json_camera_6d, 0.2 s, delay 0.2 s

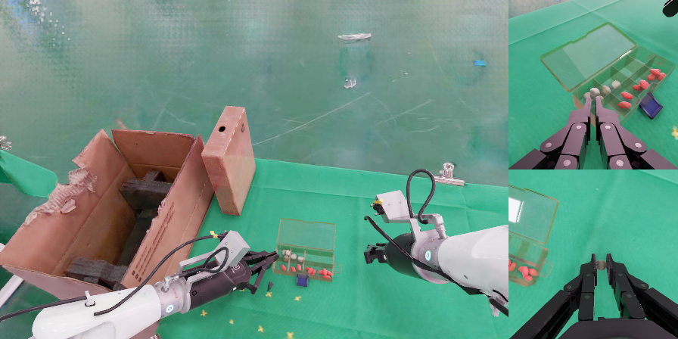R 270 177 692, 1 20 98, 98 -20 3, 13. L 45 206 729, 76 -9 65, 57 57 -59, 4. Camera 725, -12 -65 -75
{"right": {"position": [0.270, 0.177, 0.692], "rotation": [-0.201, -0.960, 0.195, 0.979, -0.199, 0.031], "gripper": 0.013}, "left": {"position": [0.045, 0.206, 0.729], "rotation": [0.311, -0.817, -0.485, 0.573, 0.568, -0.590], "gripper": 0.004}}

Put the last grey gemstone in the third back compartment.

{"right": {"position": [0.219, 0.180, 0.698], "rotation": [-0.291, -0.944, 0.155, 0.956, -0.278, 0.097], "gripper": 0.000}, "left": {"position": [0.044, 0.213, 0.731], "rotation": [0.324, -0.817, -0.477, 0.570, 0.571, -0.591], "gripper": 0.003}}
